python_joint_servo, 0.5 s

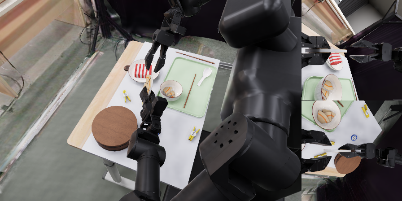R joints -88 -83 118 -104 -12 -31 38, 367 -210 198, 10 69 -72, 80 37 47, 33. L joints -35 38 -85 -99 11 -5 13, 364 -126 137, 50 -84 -20, -81 -38 -46, 9. Camera 128 427 909, 21 -54 -82, -93 -36 0
right.servo_j([-1.543, -1.442, 2.062, -1.813, -0.217, -0.540, 0.668])
right.gripper.move(0.033)
left.servo_j([-0.606, 0.669, -1.481, -1.727, 0.190, -0.084, 0.233])
left.gripper.move(0.009)

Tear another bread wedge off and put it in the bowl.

right.servo_j([-1.516, -1.388, 2.073, -1.810, -0.201, -0.503, 0.608])
right.gripper.move(0.034)
left.servo_j([-0.612, 0.669, -1.487, -1.727, 0.183, -0.084, 0.235])
left.gripper.move(0.000)
